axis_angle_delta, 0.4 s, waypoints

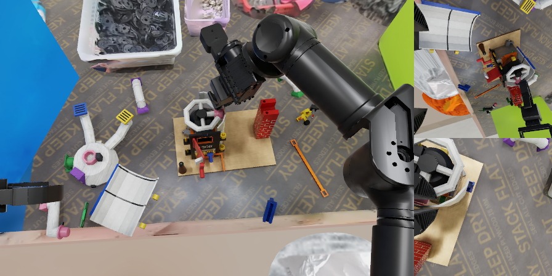R 574 -38 174, 24 12 -96, 45 -89 0, 12. L 308 277 290, 25 -75 -61, -27 -66 70, 94. Camera 146 3 873, 42 0 -91, 0 -100 0

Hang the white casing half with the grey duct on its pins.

right position: -0.1 -0.2 1.1; rotation: -0.31 -0.57 -0.76 0.4; gripper: 1.2
left position: 0.0 0.0 0.0; gripper: 9.4
